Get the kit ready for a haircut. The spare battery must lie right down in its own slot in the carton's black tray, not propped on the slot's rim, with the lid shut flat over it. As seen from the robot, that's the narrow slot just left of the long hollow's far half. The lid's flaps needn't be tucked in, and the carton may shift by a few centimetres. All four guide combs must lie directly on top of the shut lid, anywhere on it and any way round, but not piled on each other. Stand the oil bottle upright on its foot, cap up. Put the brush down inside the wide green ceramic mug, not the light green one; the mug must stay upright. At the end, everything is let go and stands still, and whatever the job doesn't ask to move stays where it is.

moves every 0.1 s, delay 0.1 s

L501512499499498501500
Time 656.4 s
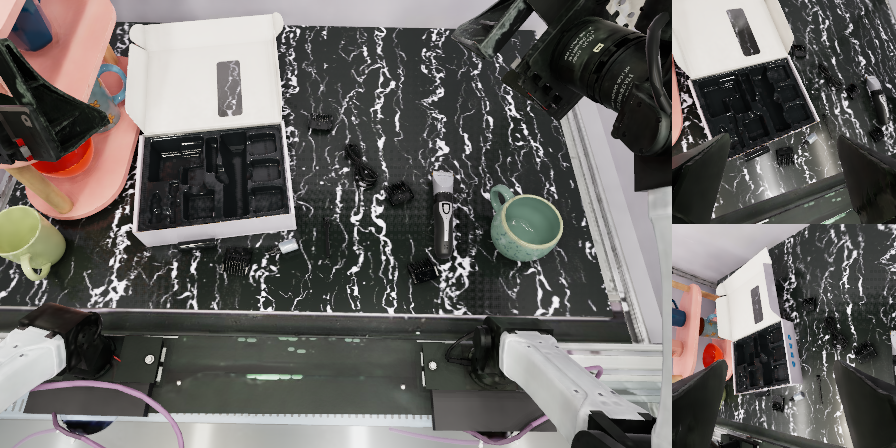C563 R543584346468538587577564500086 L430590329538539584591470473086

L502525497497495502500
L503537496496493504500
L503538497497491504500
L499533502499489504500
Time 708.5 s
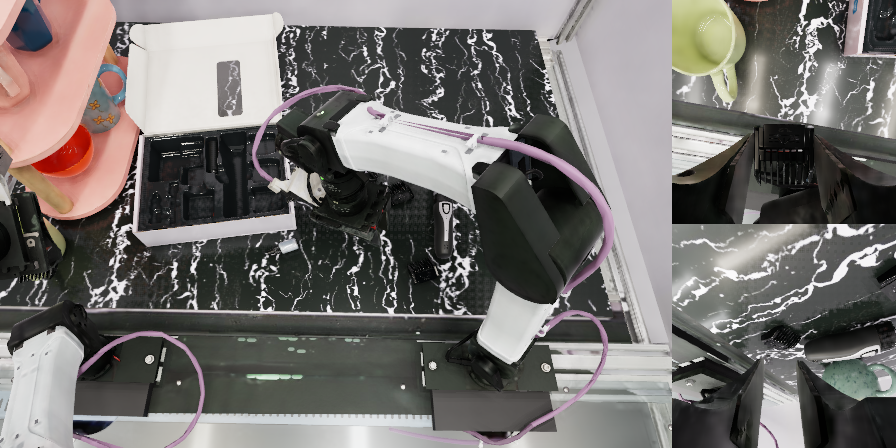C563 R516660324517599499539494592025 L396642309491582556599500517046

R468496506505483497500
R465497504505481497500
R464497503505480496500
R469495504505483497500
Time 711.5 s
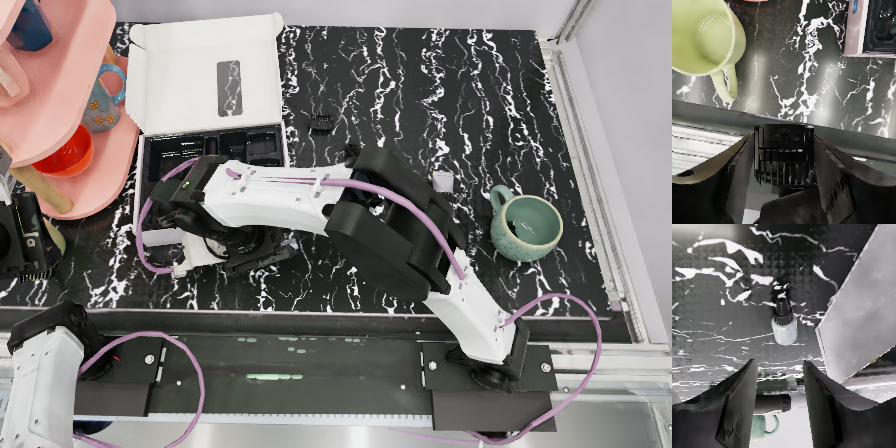C563 R479671325518597517469489595035 L396642309491582556599500517046

R499499499503498499500
hold
R501498501
R501499502
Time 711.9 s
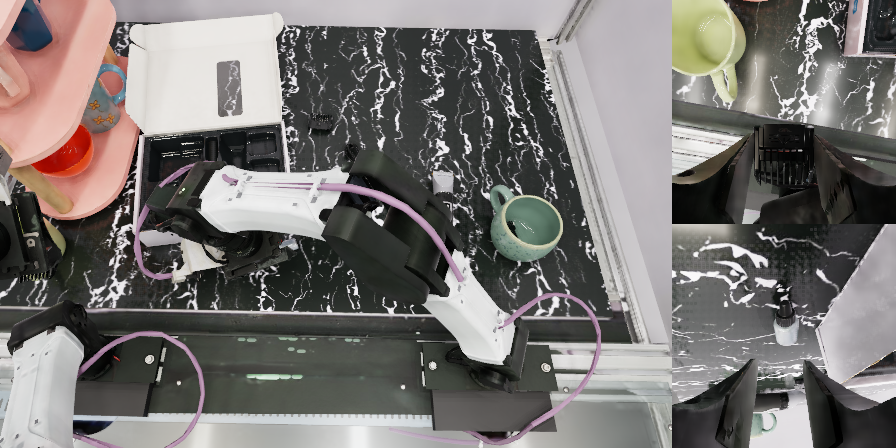C563 R479671325518596519467488594035 L396642309491582556599500517046

R501499502
R500504504
R500510506
R500516507502500500500
R501520508
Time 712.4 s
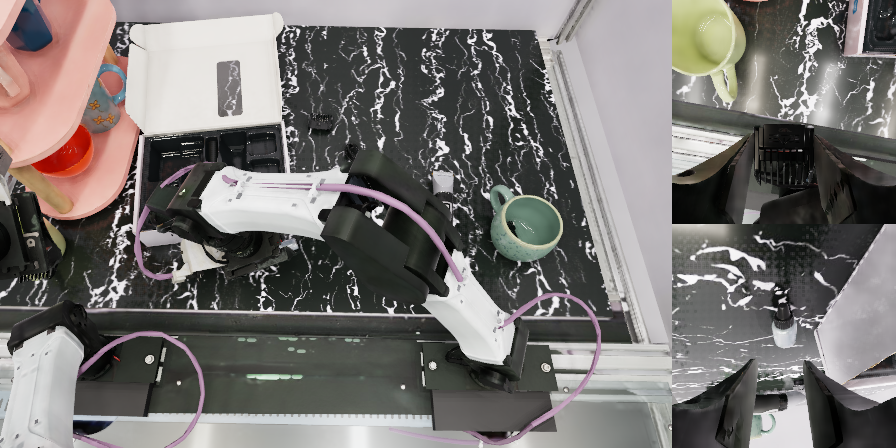C563 R478672325518596520467487594035 L396642309491582556599500517046

R501519508
R500515509
R499512509
R499510508
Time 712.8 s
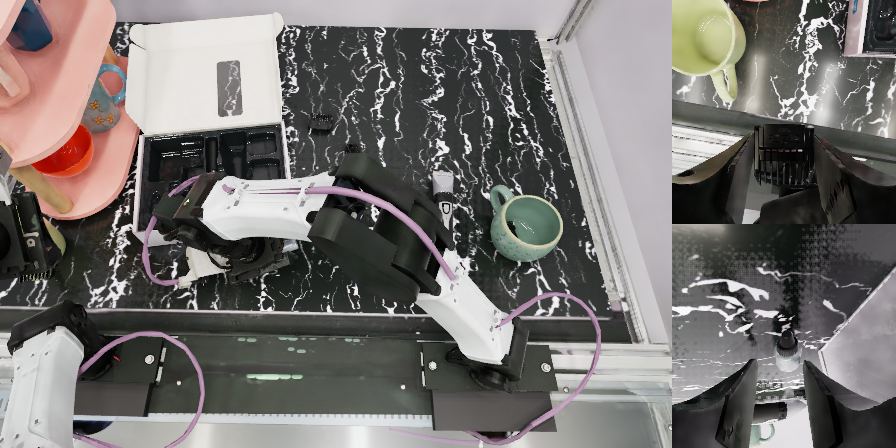C563 R478678326519596520466487593035 L396642309491582556599500517046

R500511507
R502512508
R502509507
R502505507
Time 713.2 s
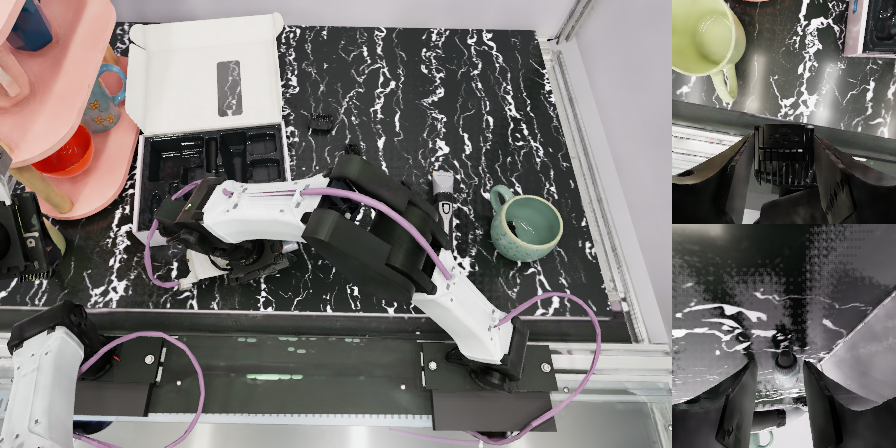C563 R478680326519596521466486593035 L396642309491582556599500517046

R503505506500501500495
R503505506500501500495
R504505506500501500495
R503505506500502500495
